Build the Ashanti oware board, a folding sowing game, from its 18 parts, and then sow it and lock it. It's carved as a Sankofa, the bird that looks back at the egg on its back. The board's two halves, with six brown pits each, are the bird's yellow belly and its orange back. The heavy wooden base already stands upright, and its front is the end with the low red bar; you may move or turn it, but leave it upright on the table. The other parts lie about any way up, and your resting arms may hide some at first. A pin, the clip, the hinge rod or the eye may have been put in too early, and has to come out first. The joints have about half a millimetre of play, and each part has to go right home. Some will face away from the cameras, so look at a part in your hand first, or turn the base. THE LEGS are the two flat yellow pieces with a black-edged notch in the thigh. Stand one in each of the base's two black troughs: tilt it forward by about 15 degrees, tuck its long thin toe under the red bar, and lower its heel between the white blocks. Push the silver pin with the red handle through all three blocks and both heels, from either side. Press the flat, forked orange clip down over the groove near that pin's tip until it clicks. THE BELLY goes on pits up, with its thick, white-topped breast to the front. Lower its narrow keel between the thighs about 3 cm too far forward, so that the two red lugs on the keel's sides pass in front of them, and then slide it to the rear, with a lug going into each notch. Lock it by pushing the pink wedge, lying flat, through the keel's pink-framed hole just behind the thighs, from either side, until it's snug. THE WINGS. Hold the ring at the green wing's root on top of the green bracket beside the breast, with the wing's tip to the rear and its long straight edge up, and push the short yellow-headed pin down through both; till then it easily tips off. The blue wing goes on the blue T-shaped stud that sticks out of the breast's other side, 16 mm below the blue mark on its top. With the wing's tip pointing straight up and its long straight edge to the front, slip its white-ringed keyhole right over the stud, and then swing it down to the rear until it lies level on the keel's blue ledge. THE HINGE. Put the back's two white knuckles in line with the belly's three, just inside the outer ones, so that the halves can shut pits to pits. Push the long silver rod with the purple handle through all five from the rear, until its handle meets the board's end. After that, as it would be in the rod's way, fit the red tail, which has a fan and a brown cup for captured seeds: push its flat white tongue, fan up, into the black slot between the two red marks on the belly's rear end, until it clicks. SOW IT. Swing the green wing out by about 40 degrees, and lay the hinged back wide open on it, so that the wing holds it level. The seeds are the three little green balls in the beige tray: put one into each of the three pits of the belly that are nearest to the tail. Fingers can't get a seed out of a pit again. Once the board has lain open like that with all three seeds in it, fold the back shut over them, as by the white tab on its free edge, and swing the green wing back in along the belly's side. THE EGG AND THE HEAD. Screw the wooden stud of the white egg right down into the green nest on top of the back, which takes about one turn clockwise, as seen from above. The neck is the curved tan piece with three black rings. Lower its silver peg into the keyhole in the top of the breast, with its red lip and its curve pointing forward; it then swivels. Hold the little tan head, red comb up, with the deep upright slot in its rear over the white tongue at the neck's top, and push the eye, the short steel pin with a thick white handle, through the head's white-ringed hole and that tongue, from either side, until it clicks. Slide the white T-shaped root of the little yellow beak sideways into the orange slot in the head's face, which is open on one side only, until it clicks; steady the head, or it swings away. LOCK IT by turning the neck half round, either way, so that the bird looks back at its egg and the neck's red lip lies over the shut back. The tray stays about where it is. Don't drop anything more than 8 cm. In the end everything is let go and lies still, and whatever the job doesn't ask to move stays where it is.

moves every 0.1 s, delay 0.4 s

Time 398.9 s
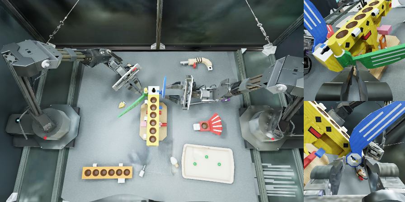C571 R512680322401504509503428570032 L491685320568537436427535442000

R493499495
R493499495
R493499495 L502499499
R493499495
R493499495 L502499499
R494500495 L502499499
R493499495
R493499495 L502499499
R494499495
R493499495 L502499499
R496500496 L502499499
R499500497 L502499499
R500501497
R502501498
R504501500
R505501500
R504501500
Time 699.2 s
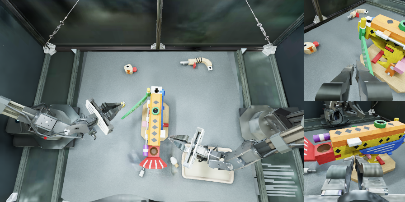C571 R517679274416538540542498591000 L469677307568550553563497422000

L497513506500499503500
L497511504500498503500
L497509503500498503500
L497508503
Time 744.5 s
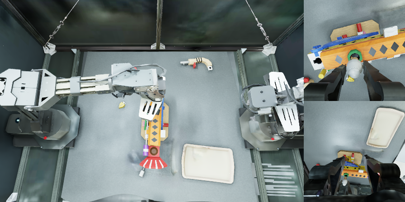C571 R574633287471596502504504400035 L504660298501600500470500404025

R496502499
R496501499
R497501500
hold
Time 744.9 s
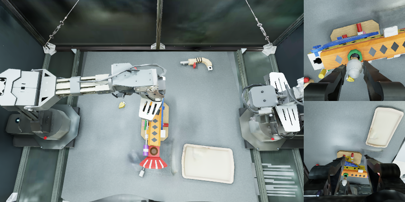C571 R574633287470595502504503400035 L504660298501600500470500404025

hold
hold
hold
L501503500
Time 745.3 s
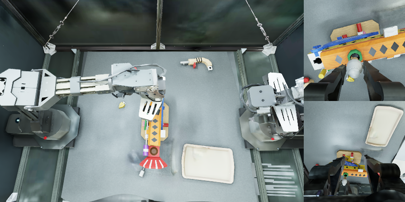C571 R573633287470595501503502400035 L504660298501600500470500404025

L501507499
L501509500500501501490
L501510499
L500510500
L500511499
L500511500
L501510500
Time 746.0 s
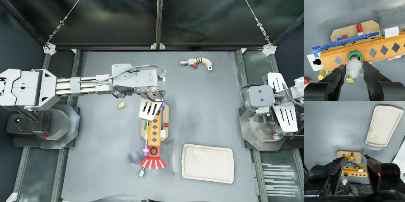C571 R573633287470595501503502400035 L504662298502600500470500405025

L501510500
L500511500
L500511500
L500508500
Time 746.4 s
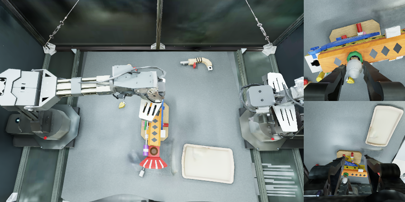C571 R573633287470595501503502400035 L504664298502600500470500405025

L501505500
L500506500
L500506500
L500506500
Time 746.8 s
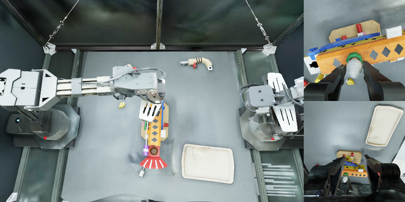C571 R573633287470595501503502400035 L504665298502600500470500405025

L500506500
L500506500
L500504500
L500504500
L500504500
L500504500
L500504500
L500504500500500501506
L500503500
L500504500500522501500
L500504500501544501500
L500504500501556501500
L501503500501558500500
L501502500501558500500
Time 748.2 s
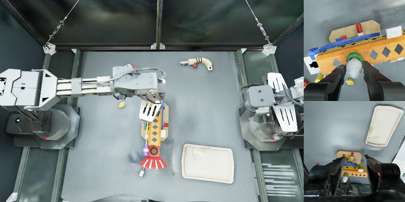C571 R573633287470595501503502400035 L504665298502600500461501408025

L501501500501559500500
L502499501501536499500
L502497502501514499500
L502496502501524499500
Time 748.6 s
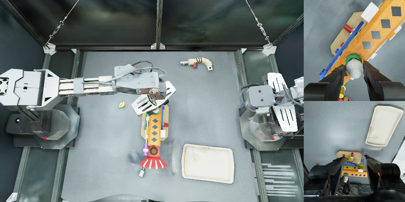C571 R573633287470595501503502400035 L503667298501600499408500460024

L502496501501545499500
L502495501501556498500
L502495502501558498500
L503494501501558498500
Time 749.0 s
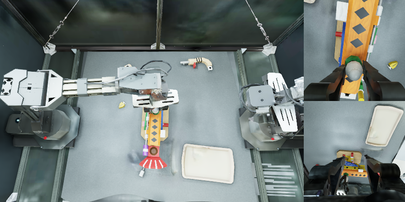C571 R573633287470595501503502400035 L503668298500600499400500499023

L503494501501559498500
L503496500501536498500
L503497500501514499500
L503496500501525498500
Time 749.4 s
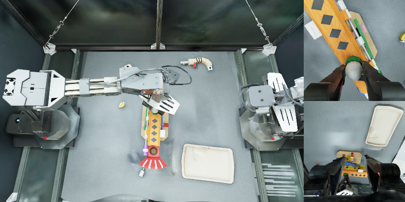C571 R573633287470595501503502400035 L503668298500600499427501568023

L502496499501546498500
L502496500502557498500
L502496499502558498500
L502496499502559499500
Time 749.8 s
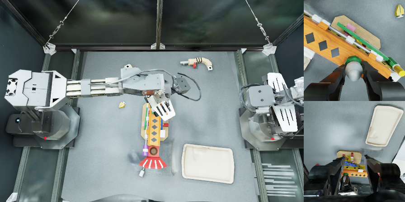C571 R573633287470595501503502400035 L503668298500600499459501591023

L501496500501559499500
L501497499501537499500
L501497499500514499500
L500498500500525499500
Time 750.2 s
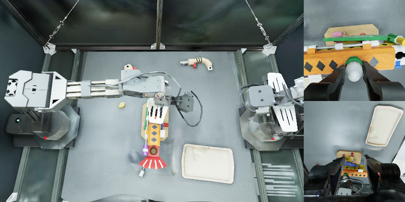C571 R573633287470595501503502400035 L503668298500600499533501594023

L500498500501545498500
L500497499501556498500
L500497499501558499500
L500497500501559499500
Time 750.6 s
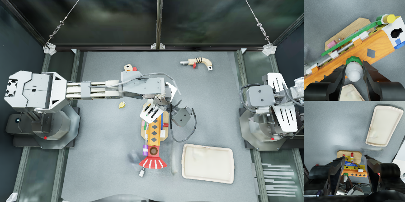C571 R573633287470595501503502400035 L504668299499600500568501573023

L499498500501559499500
L499498500501537499500
L499499500500515499500
L498499501501525500500
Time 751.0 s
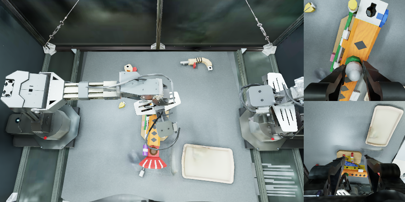C571 R573633287470595501503502400035 L504668298500600500600500497024

L499498501501545499500
L499499501501556499500
L499498502501558499500
L500498503501559499500
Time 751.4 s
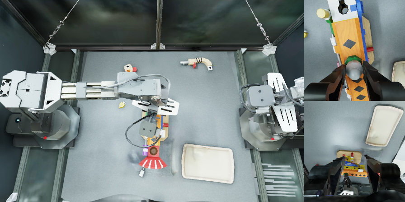C571 R573633287470595501503502400035 L504668298501600500594499466023

L501499503501559499500
L501499503501536499500
L501499502500514499500
hold
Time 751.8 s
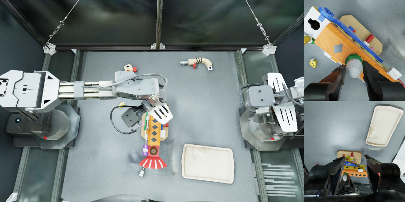C571 R573633287470595501503502400035 L503668297500600500545500411024

hold
hold
L501499501
L501499501
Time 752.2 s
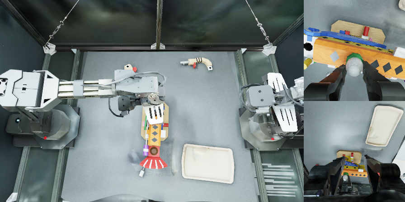C571 R573633287470595501503502400035 L503668298500600500515500401023

L502499501
L502499501
hold
L501499501
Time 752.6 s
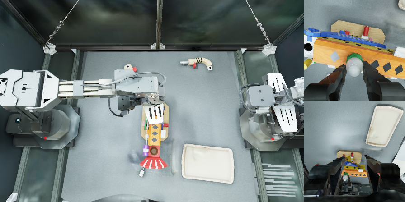C571 R573633287470595501503502400035 L503668298500600500515500401023

L501499501
L501499501
L502499501
hold
L501499501500500499514
L501499501500500499514
L502499501500499499510
L501498501
L500497502
L500498501
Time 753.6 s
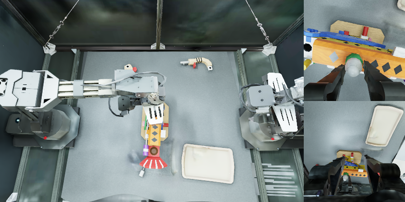C571 R573633287470595501503502400035 L504668298500600500514499401035

hold
L500498501500488500500
L500498501500477500500
L500498500499460500500
L501498499499447500500
L501498498499441500500
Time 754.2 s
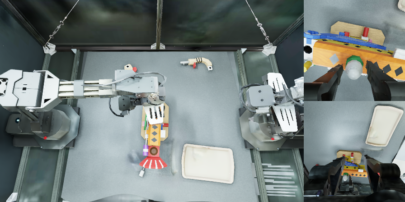C571 R573633287470595501503502400035 L504668298501600500519500402037

L502498498499440499500
L503498498499440499500
L503499500499440500500
L502499500499440500500
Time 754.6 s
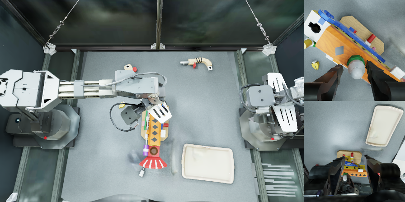C571 R573633287470595501503502400035 L503668298500600500580500439037

L503498500499440499500
L503496499499440499500
L503497498499440499500
L503497499499440499500
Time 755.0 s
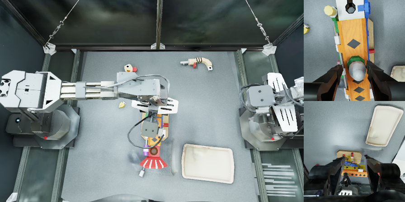C571 R573633287470595501503502400035 L503669298500600500600500504037

L504497499499440499500
L504496500499451499500
L504496500499462498500
L505496499499480498495
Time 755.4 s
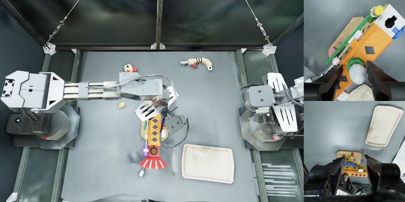C571 R573633287470595501503502400035 L502669298499600500567500574037

L504496499500492498495
L504496499500498498495
L504496499500499498495
L504496499500500498495
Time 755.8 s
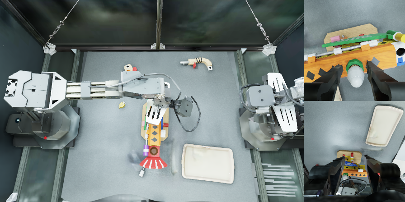C571 R573633287470595501502502400035 L502669298499600500522500598036

L504496499500500498495
L504496499500500498495
L503497499500500498508
L503497499500518498500
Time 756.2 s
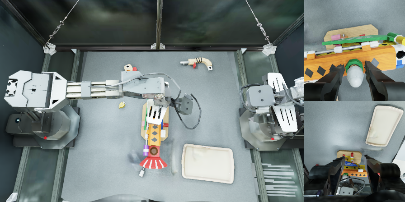C571 R573633287470595501502502400035 L502669298499600500521500598032

L502498499500536499500
L501498499501546499500
L500498499501548499500
L499498500501548499500
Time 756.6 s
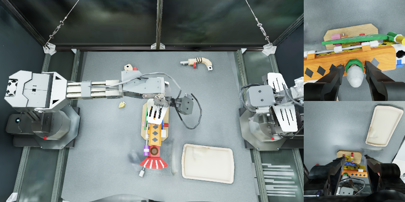C571 R573633287470595501502502400035 L503669298500600500526501597032

L497498500502548500500
L496498500502548500500
L496498502502548500500
L495499502501548500500
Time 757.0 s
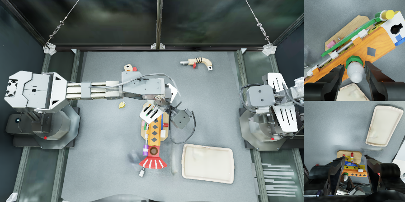C571 R573633287470595501502502400035 L504668298501600499576500565031

L494500501501548501508
L494500502501547501500
L494500502501547500500
L494500502501547501508
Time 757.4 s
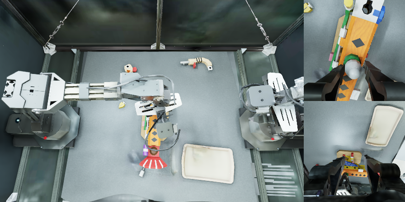C571 R573633287470595501502502400035 L505668298501600500600499508030

L494501503501547501500
L494501503501547501500
L494501502501547500500
L494501501501547500508
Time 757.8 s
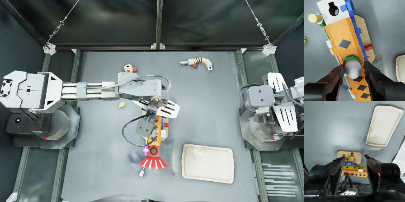C571 R573633287470595501502502400035 L505668297501600500586499448029

L494500500501548501500
L494501500501530502500
L494501500500512502508
L494501501
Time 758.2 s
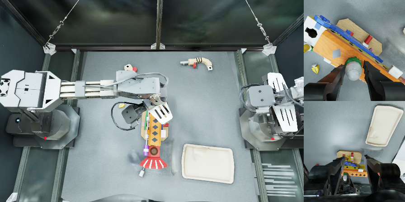C571 R573633287470595501502502400035 L505668298502600500540499408027

L494501500
L494501500500501501508
L494501500
L495501499
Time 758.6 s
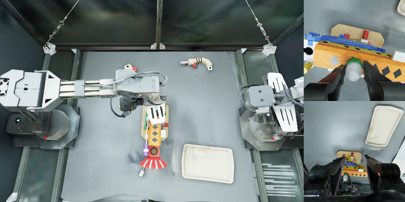C571 R573633287470595501502502400035 L505668298502600500516499401025

L496501500500500501508
L498501500
hold
hold
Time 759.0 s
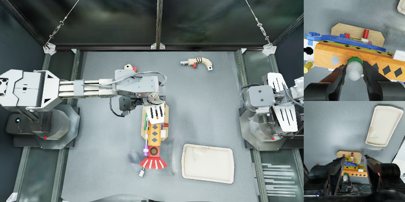C571 R573633287470595501502502400035 L504668298502600500515500401024

hold
L499501500500500501517
L500500500500500500517
L500501500500500500510
hold
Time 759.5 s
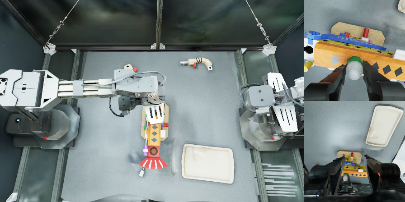C571 R573633287470595501502502400035 L504668298501600500515500401024

hold
hold
hold
L501495500
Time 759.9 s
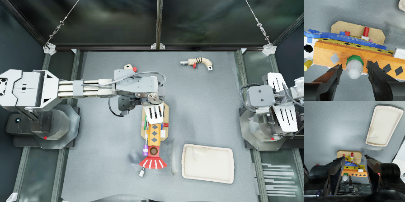C571 R573633287470595501502502400035 L503668298500600500515500401039

L500490500
L501482500
L502475500
L502473500
L501474500
L502482500
L502489500
L502494500
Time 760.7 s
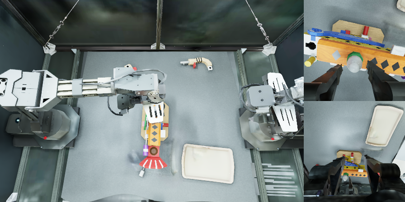C571 R573633287470595501502502400035 L503663298500600500515500401039

L502495499
L502495499
L501497500
L501498500
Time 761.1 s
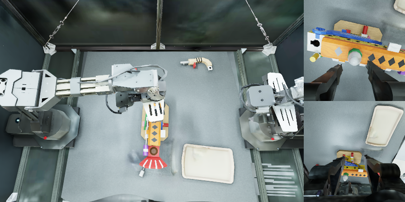C571 R573633287470595501502502400035 L503659298500600500515500401039

hold
hold
hold
hold
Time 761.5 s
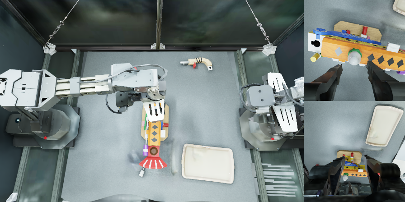C571 R573633287470595501502502400035 L504658298501600500515500401039

L499493500500498500500
L498487499500496500500
R498495502 L496482499500492499500
R496488504501500499500 L494480499500489499500
R487488512502499498500 L491478498499485498500
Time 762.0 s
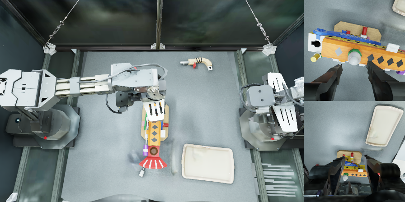C571 R573633287470595501502502400035 L504657298501600500516500401039

R478490519502499497500 L489478498499482498500
R473497527502500497500 L489480498499482498500
R472503530502499497500 L489483497499483498500
R476504527502499498500 L491487497499487499500
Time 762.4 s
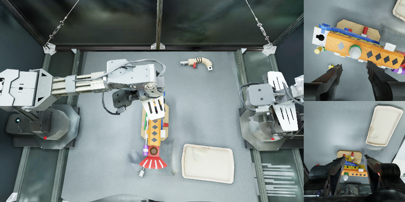C571 R571631288471596502504503400035 L502651298502600500529499404039

R478506528502499498500 L491489497499487499500
R479508529502499498500 L491492497499487500500
R479510531502499498500 L490491496499486499500
R481511534501499498500 L489492496499486500500
